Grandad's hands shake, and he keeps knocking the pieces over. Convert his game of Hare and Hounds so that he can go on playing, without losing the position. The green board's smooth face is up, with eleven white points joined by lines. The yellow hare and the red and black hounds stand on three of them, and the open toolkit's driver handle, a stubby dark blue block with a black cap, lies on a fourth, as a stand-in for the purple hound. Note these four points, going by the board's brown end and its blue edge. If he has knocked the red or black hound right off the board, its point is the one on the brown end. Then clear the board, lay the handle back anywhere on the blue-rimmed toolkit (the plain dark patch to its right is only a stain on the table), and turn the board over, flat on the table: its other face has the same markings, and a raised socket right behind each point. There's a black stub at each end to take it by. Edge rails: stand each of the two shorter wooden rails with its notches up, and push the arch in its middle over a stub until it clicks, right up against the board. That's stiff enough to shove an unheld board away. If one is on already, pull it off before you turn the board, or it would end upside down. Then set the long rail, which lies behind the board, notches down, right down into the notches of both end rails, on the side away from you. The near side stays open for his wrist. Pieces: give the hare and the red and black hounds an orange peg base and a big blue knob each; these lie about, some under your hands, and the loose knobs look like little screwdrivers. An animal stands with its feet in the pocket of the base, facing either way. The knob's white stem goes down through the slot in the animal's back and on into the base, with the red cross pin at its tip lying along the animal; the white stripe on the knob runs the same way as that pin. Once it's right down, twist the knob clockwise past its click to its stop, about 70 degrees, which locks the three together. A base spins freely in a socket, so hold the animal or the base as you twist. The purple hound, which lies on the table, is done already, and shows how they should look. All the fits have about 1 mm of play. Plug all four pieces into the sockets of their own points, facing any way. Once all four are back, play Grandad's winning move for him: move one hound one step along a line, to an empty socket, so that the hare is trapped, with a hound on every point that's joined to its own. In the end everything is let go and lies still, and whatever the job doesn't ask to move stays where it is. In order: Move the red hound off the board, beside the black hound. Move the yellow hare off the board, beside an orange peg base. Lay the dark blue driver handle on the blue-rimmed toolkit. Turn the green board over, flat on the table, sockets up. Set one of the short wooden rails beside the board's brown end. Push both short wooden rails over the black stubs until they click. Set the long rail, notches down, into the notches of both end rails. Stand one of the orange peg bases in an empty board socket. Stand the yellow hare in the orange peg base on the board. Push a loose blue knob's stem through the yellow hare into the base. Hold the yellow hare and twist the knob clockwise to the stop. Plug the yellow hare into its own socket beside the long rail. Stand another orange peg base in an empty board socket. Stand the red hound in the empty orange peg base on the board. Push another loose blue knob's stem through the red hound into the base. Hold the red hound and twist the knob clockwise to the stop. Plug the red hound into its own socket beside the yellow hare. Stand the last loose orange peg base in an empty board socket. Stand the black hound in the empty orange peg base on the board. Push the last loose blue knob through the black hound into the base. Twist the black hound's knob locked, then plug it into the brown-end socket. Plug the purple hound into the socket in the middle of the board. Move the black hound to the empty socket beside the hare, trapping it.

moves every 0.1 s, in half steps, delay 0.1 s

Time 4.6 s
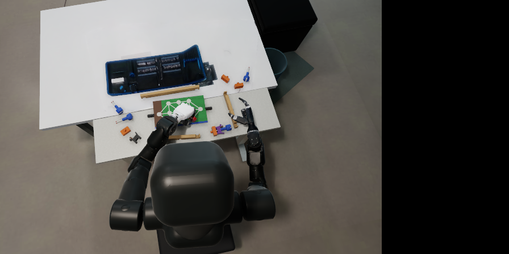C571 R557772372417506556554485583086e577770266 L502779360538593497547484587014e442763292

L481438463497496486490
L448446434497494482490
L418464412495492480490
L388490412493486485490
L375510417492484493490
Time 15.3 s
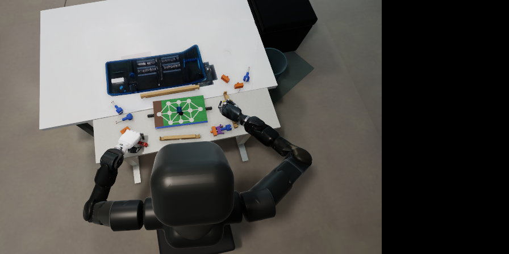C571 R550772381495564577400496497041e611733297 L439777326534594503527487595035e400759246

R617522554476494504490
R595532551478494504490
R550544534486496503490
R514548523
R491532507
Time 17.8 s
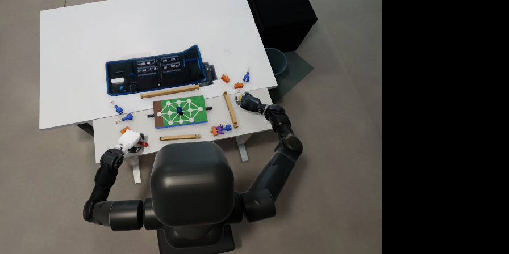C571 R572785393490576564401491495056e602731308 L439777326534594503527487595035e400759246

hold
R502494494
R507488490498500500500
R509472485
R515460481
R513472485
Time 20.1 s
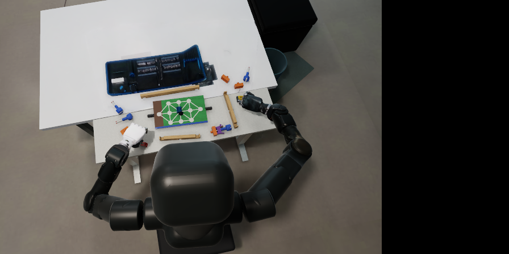C571 R572778390489576564401491494056e609728304 L445770333516597517543478587036e400758256

L565490547532534534507
L567494547532532532508
L567498547532532532507
L567502547532532532508e512486559
L567502547532532532507e506478563
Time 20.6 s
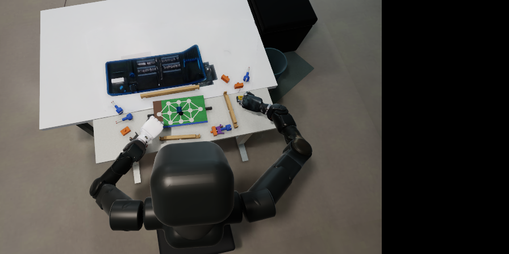C571 R572778390489576564401491494056e609728304 L461768346493588547575474561044e405758271

L563504546532532534505
L563504548532532536500
L567510547530532534500e515472567
L567510547530532534500e513464573
L560512554532532536500
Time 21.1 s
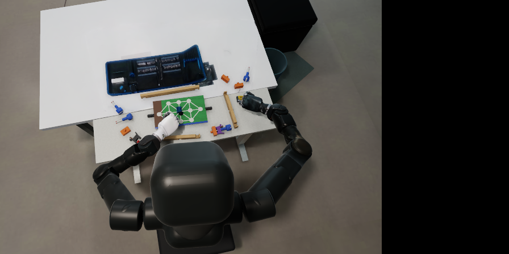C571 R572778390489576564401491494056e609728304 L474770357484570570592485536046e408754283

L560516558534532534500
L547530551524524526500
L533542544513514517500e527482542
L516528525505506508500e514484529
L509506509504504504500
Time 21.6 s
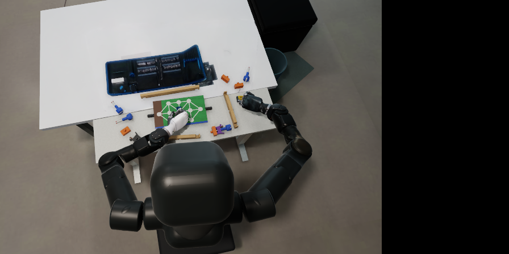C571 R572778390489576564401491494056e609728304 L484777369485551585599502516046e413750295

L506496500
L504500498
hold
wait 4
L499518508
L497536516
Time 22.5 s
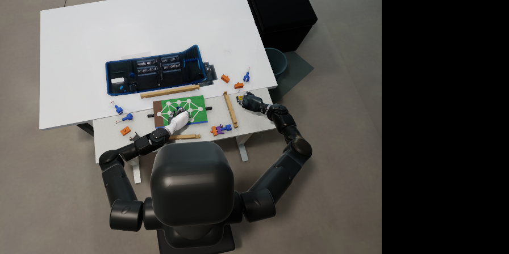C571 R572778390489576564401491494056e609728304 L485777370486549586599502514046e414749296

L495538516
L495528510
L500512506498500502487
L500506504498500502487
L502502502500500502460
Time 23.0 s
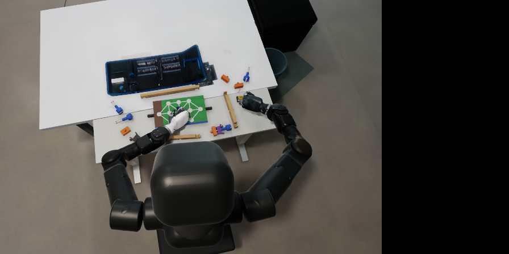C571 R572778390489576564401491494056e609728304 L484782373486549586599503514040e416750296

L502502500500498502463
L502504500498498500479
L500502500498500500479
L498502500500500500479
L496502500
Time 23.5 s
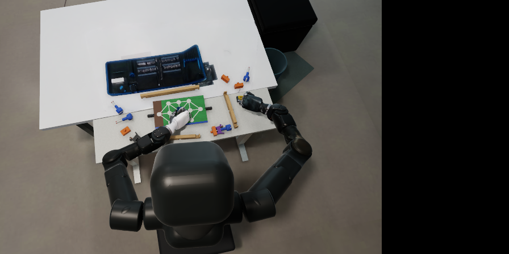C571 R572778390489576564401491494057e609728304 L485782373487549586599502514026e416750297

L496504500
L496502500
hold
L492484503498496502490
L483468507496494502490
L463460515494488504490
L440456526492480505490
L411458538489470509490
L391458547487464513490e466432534
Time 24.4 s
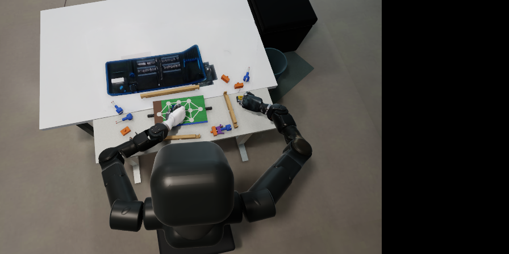C571 R572778390489576564401491494057e609728304 L477777375475555580597508525026e414745299

L378460552489462513490e463424536
L374458559495462516490
L372470559497464512490
L376480556499466510490
L370492551504468506490e479462507
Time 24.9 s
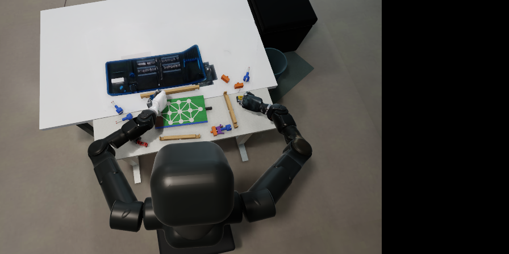C571 R572778390489576564401491494057e609728304 L445771389445557560581521555026e407733304

L370500549508472505490e482470505
L370506551514476503490
L374520547516476499490
L385534540519480493490
L391544535521484491490
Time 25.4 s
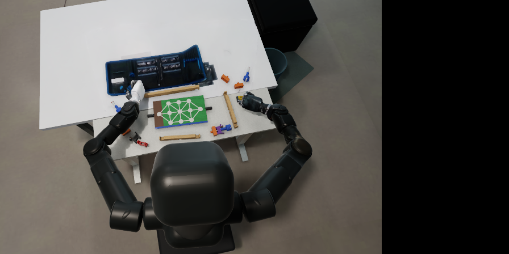C571 R572778390489576564401491494057e609728304 L416772400434551554569514571026e405730305

L428550523515490493490
L457554513508492495490
L487532507506498496490
L504514502
L504502502
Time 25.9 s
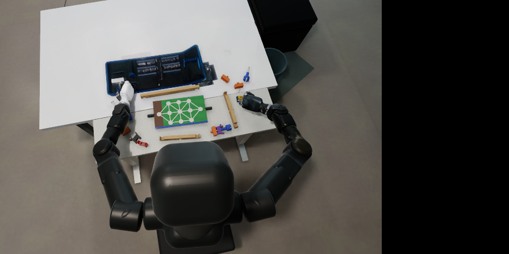C571 R572778390489576564401491494057e609728304 L402782405432549555564503576026e412737305

hold
L502496502
L504496502
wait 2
L500510500
L500522498
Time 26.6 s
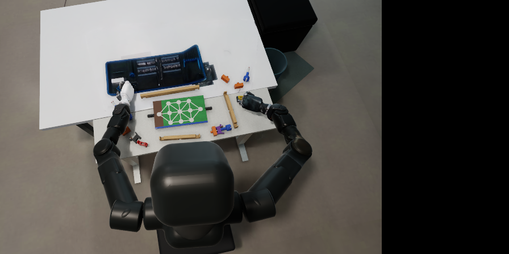C571 R572778390489576564401491494057e609728304 L402782405433549555565503576026e412737305

L500520496498500500530
L502512496498500500530
L500506498498500500520
L500504498498500500506
L500504498
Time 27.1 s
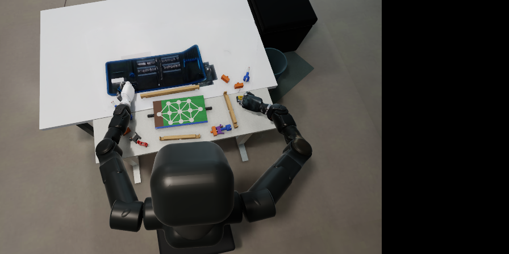C571 R572778390489576564401491494057e609728304 L402784405433549556565502576044e413738306

L500504498
hold
L499496492
L499488488
L505474484
L503462480
L503472488
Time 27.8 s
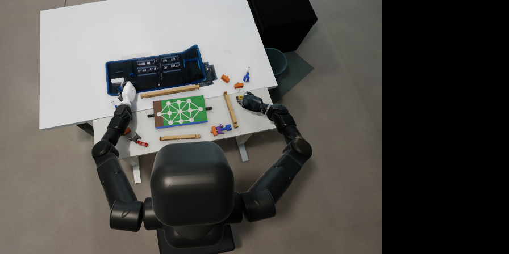C571 R572778390489576564401491494057e609728304 L405781403433550556565502576044e410737304

L498490496
L494500496e500508494
L496502498
L496504498
L498502498
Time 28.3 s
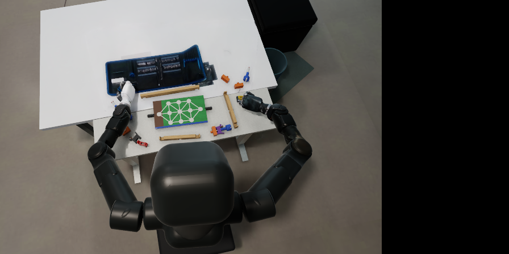C571 R572778390489576564401491494057e609728304 L405778402433549556565502576044e407737302

hold
hold
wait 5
R498486496500502502500 L507488492498498498500
R497472490498504504500 L515476487498498496500
R485466481485514511500 L528466476495494480500
